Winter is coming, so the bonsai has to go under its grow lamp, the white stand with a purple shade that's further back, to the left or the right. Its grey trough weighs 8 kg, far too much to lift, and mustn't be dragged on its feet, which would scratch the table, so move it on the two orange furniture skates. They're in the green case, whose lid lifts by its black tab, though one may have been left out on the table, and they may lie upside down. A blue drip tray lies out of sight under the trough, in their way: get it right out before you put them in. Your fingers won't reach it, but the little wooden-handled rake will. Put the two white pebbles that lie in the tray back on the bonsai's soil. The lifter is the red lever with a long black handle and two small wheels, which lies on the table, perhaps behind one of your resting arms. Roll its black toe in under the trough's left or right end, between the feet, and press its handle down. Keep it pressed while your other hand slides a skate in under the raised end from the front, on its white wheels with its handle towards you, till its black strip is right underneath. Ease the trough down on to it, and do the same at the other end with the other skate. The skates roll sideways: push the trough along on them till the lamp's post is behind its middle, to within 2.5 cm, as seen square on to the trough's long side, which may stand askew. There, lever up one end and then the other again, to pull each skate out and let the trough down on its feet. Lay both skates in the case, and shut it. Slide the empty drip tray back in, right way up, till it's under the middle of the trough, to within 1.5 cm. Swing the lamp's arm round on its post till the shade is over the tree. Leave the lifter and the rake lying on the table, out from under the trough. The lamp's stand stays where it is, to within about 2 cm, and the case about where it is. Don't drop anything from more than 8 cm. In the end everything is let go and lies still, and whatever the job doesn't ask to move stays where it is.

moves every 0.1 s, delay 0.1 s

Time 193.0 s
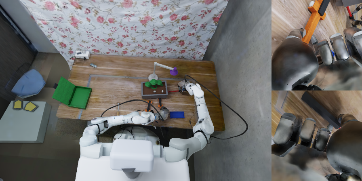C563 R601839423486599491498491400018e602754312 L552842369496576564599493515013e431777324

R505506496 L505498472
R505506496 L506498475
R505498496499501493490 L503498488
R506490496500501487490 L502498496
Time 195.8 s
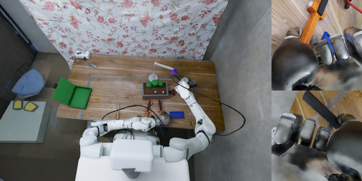C563 R613822422543590491492494401018e604752310 L553842360496576565599493515030e430779321

R501498501
R501499501
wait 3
R505506495499503507490 L500488502494500499500
R509513490498506515490 L500477505489499498500
R516516486498509516490 L499474514486498497500
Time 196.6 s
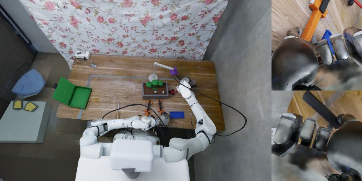C563 R613824421536593490490493401018e605752309 L553840358496580560599494515030e430778322

R517517486498509516490 L498482516483498498500
R512521487499507517490 L497490517482498498500
R511522488500505517490 L498493517483498497500
R509515491500503510490 L498496513490499499500
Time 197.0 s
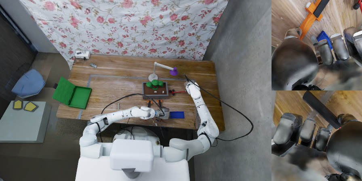C563 R616830417510599487483489402018e608751306 L552835362498593537598495518030e431774328

R508514492500503508490 L498498510492499499500
R503514494500503510490 L500498505489500499500
R506515492499503509490 L499498508490499499500
R505511494500502507490 L500497509493499499500
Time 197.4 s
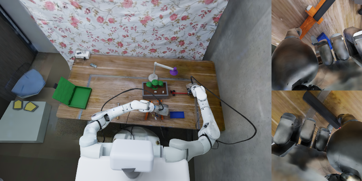C563 R619836414495599488480487403018e608751304 L552834364498597523598497519030e434770332

R500509497500501506490 L500498506493499499500
R499509498500501506490 L499499505493499499500
R498509499500500506490 L499498506493499499500
R498508500501500505490 L500498505492500499500
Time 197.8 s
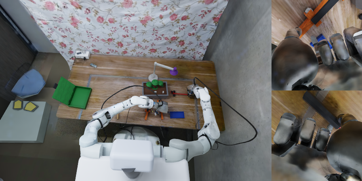C563 R619839413486598489480486403018e608752304 L552834366499599512598499520030e436768334

R498508501501500505490 L500498505492500499500
R498506500500500504490 L500498505496499500500
R499503499499500501522 L500499503
R498501500500500500522
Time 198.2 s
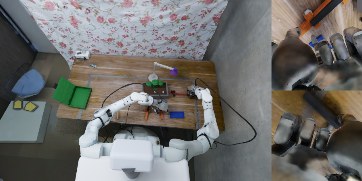C563 R619841413481598490481486403019e607752305 L552834368499600504598500521030e439765336

R497502499500500500514
R498503498
R500503498
R500502499
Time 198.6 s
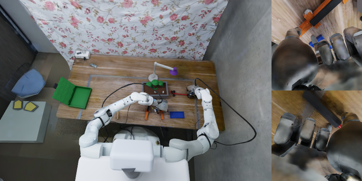C563 R619841413481598490481486403034e607752305 L552834368499600504598500521030e439765336

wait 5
L500506500
L500511499
L499514499
L499513499
L500508499
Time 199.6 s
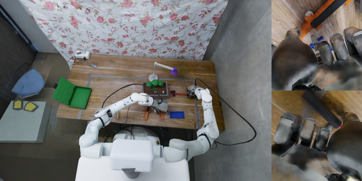C563 R619841413481598490481486403034e607753305 L552837368499600504598500521030e440766336

L500507499
L500508499
L499510500
L499510499
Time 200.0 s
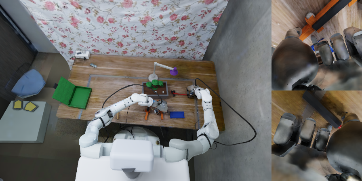C563 R619841413481598490481486403034e607753305 L552839368499600504598500521030e440766336

L499507499
L500504499499501500468
L500502500500501500468
L499501501500500500489
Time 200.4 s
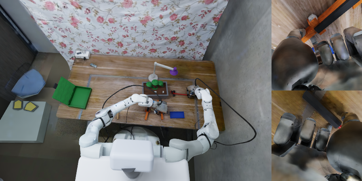C563 R619841413481598490481486403034e607753305 L552841367500600503598500521014e441766335

L499501501500500500489
L499501501500500500489
hold
hold
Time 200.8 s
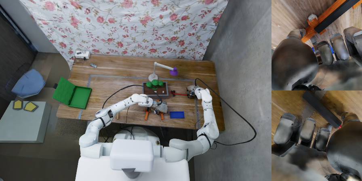C563 R619841413481598490481486403034e607752305 L552841367500600503598499520014e441766335

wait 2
R500489500 L497486499500498500490
R500479500 L495471498
R500477497500500501507 L487468494501492499490
R498480494500499501507 L478473491501486499490
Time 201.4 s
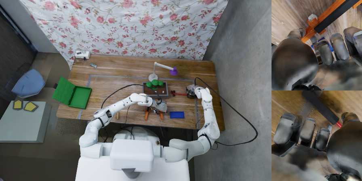C563 R617839413480597489482486403034e608752304 L550837367498600503598501522014e438766335

R498488493 L478486486499488499490
R496491491500499502509 L474492489499488499490
R492491487499499503509 L469492494500485499490
R495492489499499501505 L473495495500488499490
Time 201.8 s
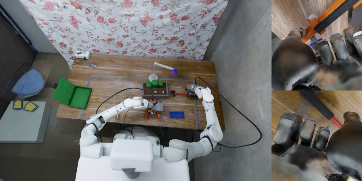C563 R613833410477597489484485402045e611750300 L540828365498600505591500542014e423774326

R495494489500498501508 L472498497499489499490
R493495486500498502508 L467497501499486499490
R495496487500499502500 L468498503499487500490
R495497487500499502507 L469500503499488500490
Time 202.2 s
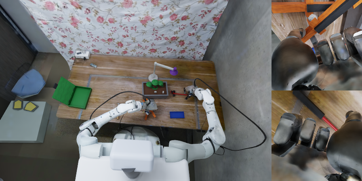C563 R609831405474596488487484402054e613748295 L528827367498600504581499558014e413778317

R495496486500498502507 L468499506500487499490
R495497486 L466500507500487500490
R495497486500499501506 L465501507499488500490
R494498486500498502505e503502486 L466499509499488500490
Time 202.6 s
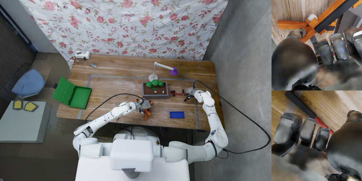C563 R605830400472595487490484402061e615747290 L516827370498600503570499572014e405778310

R495498485e502503485 L464499511500487500490
R497499490 L478499506500492500490
R497499489500499501505 L478501506500492500490
R497498488501499502505 L473499509500490499490
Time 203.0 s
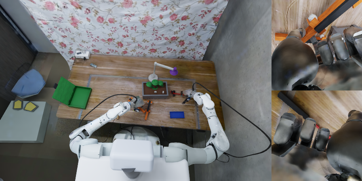C563 R601830396470594487493484402065e616747286 L504827375497600503558500581014e398778304

R496497486501498502500 L465499512500488500490
R499499489e500506488 L477499508500492500490
R499499489e499510487 L478499507500492500490
R495498488502500502500 L472499510500490500490
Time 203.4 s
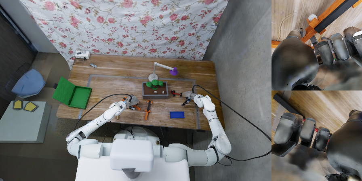C563 R599830392468594487495485401068e617746281 L494827380497600502547500588014e394776300

R495498485 L465500513500488500490
R500500488 L477500507500492500490
R499500488500499500505e498509486 L478499506500492500490
R498498487502499501505e497513482 L473498509500490499490
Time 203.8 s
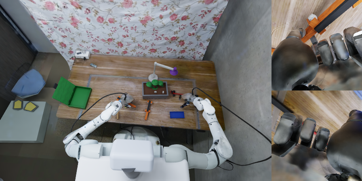C563 R597830387467594489496487401069e617746276 L483827384496600502534500594014e391775297

R494497485502499502500 L465499513500488500490
R498499489 L477500508500493500490
R498499489501499501500 L478500507500493500490
R497497487e498508482 L471500509499490500490
